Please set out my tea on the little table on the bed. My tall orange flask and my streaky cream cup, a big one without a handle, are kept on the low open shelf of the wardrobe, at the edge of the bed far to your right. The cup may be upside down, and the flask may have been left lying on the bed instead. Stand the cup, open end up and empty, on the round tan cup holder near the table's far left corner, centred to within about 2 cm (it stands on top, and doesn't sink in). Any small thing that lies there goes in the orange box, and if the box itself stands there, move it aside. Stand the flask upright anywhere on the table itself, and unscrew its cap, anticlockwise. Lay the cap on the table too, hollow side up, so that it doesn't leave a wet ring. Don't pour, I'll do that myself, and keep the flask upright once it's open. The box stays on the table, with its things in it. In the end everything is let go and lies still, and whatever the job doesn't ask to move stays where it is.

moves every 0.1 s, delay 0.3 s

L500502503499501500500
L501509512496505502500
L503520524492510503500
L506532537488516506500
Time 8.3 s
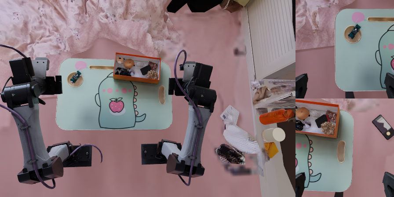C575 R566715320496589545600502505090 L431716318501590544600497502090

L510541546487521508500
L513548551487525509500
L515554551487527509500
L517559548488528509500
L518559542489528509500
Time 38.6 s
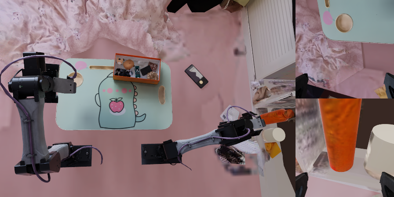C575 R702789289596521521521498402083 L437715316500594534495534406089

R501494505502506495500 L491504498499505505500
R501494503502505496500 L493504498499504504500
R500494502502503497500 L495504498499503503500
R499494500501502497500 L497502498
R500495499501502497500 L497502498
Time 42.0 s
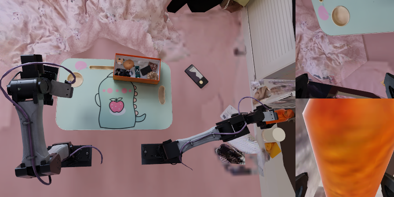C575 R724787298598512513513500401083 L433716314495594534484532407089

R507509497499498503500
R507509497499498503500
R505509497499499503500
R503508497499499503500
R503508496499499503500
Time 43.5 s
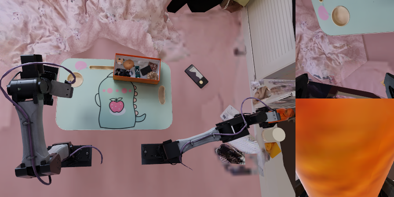C575 R728788298598513514515500401069 L433716314495594534484532407089

R499506498
R499506498
R499506499
R499506499
R499506499
R499506499
R499506499
R499505499
R499505499
R499505499
R499505499
R499505499
R499505500
R499502500500500500490
R499498499500500498490
R499490500500500494490
R499482499501500491490
R498471499502500486490
R497460500502500482490
R490449499502500481490
R484440498502500481490
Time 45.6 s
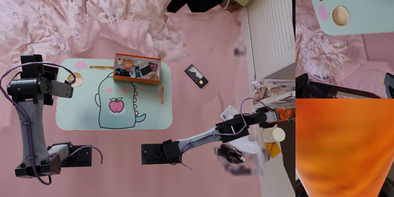C575 R728788298598511515515500401069 L433716314495594534484532407089

R473431497502500484490
R481431500503500487490
R477421501503500488490
R488419504504500485490
R494420505504500483490
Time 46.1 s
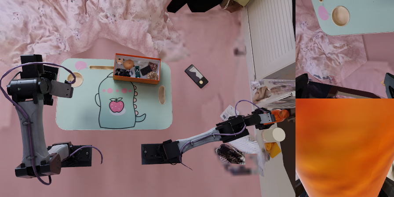C575 R721788296599507515515499401069 L433716314495594534484532407089

R504419507505500480490
R506419507505500480490
R506419507505500480490
R506419507505500480490
R507420506505501480490
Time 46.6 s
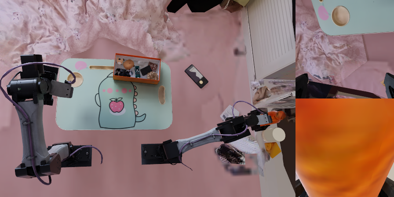C575 R715789294598513515515498401069 L433716314495594534484532407089

R507421505506501479490
R507425505506500480490
R492426505506498485490
R476432503505495492490
R470445502504493499490
R473457503504491502490
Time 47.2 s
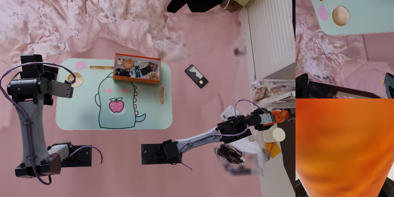C575 R716779294599508514514497401069 L433716314495594534484532407089

R483475505504491504490
R487493505503492506490
R493507504503494506490
R496512503502495505490
R498510502502496503490
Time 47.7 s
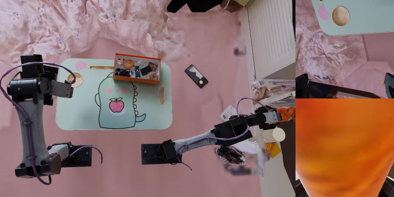C575 R707758294598506519519500402069 L433716314495594534484532407089

R499504501503497500490
R499501501503498499490
R500500501503498499490
R500499500502498498490
hold
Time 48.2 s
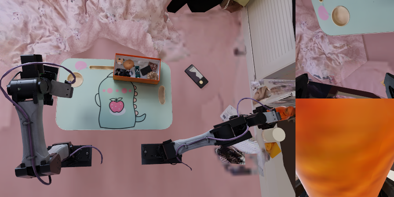C575 R705760295597512523523500403069 L433716314495594534484532407089

R501498499
R501499498
R501501498
R500503499
R500505499
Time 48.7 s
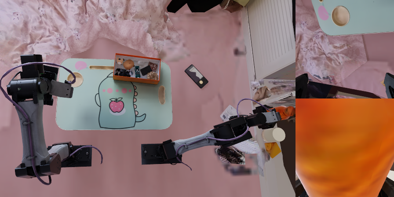C575 R705760296596511525525502403069 L433716314495594534484532407089

R500506500
R497504506500499502490
R488499522499494502490
R473490546499486502490
R454478572499476501490
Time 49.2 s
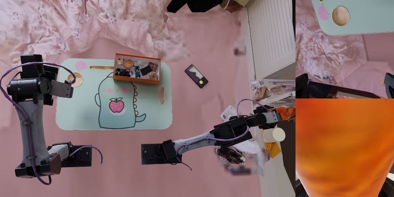C575 R705758295596509525525503403069 L433716314495594534484532407089

R430458601499465498490
R445453582500471496490
R428447586501467494490
R404451589499461496490
R422471561498471499490
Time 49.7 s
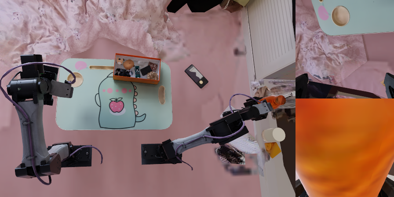C575 R691758314588514545545503411069 L433716314495594534484532407089

R395468570497462498490
R366467570498454497490
R391479548497464498490
R366475544498456497490
R346477530499450496490
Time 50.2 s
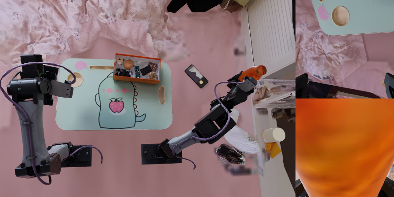C575 R652741344557509581582502442069 L433716314495594534484532407089

R381488513497463498490
R359488502498454497490
R348493485499449497490
R386503479497462499490
R373506465497455498490
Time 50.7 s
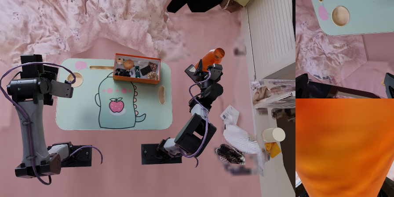C575 R602732356509506599600499491069 L433716314495594534484532407089

R375509448498453498490
R408514455496465499490
R402516441497459498490
R412519433497459498490
R413527418496458498490
